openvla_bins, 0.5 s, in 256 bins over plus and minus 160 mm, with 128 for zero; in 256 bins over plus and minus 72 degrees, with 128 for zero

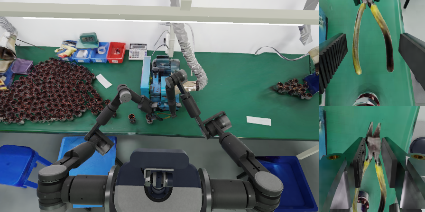R 88 59 1230, 12 53 84, 11 84 -54, 19. L 13 60 1228, 63 45 63, -8 85 -52, 57. Camera 1187, 1 -53 -85

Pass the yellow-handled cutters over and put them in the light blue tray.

128 128 127 128 128 128 0 132 129 130 128 128 128 0
